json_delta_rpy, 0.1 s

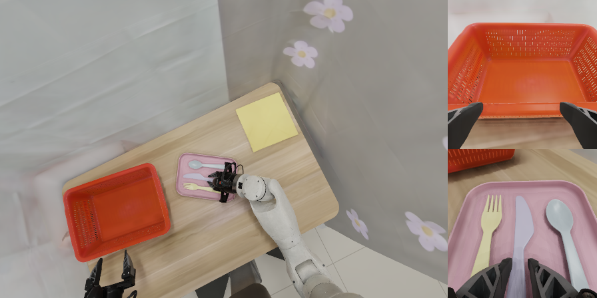R 408 -96 15, 45 55 -71, 78 -63 0, 19. L 352 302 137, 77 -23 -60, -26 -97 3, 82. Camera 390 -148 906, 11 -6 -99, -52 -85 0

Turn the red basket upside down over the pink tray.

{"right": {"position": {"x": 0.2, "y": 0.0, "z": 0.7}}}
